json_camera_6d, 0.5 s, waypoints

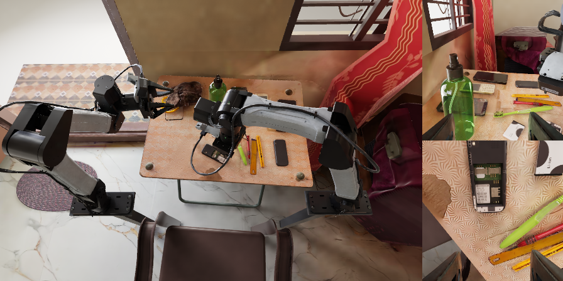R 58 23 797, 3 43 90, 49 -79 36, 53. L -134 -137 773, 99 -10 4, 11 89 -43, 58. Camera 843, -1 -42 -91
{"right": {"position": [0.058, 0.023, 0.797], "rotation": [-0.870, -0.435, 0.233, 0.493, -0.793, 0.357], "gripper": 0.053}, "left": {"position": [-0.134, -0.137, 0.773], "rotation": [-0.004, -0.437, -0.899, 0.109, 0.894, -0.435], "gripper": 0.058}}

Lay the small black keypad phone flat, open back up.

{"done": true}
